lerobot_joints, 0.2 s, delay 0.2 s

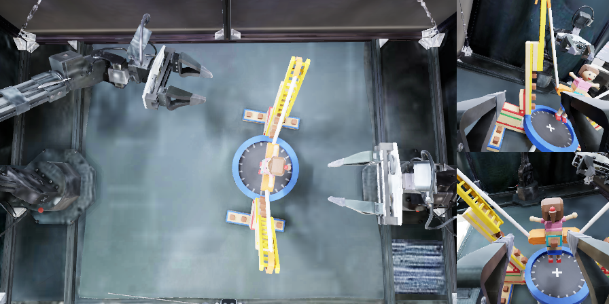R joints 0 -68 68 -43 5 49, 8 -202 282, 5 99 -10, 99 -6 -10, 56. L joints 52 7 34 71 -69 -68, 210 50 235, -17 -98 -1, -91 16 39, 61. Camera 0 -7 853, 11 1 -99, 0 -100 -1
{"right_j1.pos": 0.2, "right_j2.pos": -67.7, "right_j3.pos": 68.4, "right_j4.pos": -43.2, "right_j5.pos": 4.7, "right_j6.pos": 49.4, "right_grip.pos": 90, "left_j1.pos": 52.3, "left_j2.pos": 7.3, "left_j3.pos": 34.0, "left_j4.pos": 70.9, "left_j5.pos": -69.1, "left_j6.pos": -68.4, "left_grip.pos": 98}

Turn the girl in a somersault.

{"right_j1.pos": -6.9, "right_j2.pos": -55.5, "right_j3.pos": 72.2, "right_j4.pos": -7.2, "right_j5.pos": -21.7, "right_j6.pos": 10.6, "right_grip.pos": 91, "left_j1.pos": 52.3, "left_j2.pos": 7.3, "left_j3.pos": 34.0, "left_j4.pos": 70.9, "left_j5.pos": -69.1, "left_j6.pos": -68.4, "left_grip.pos": 99}
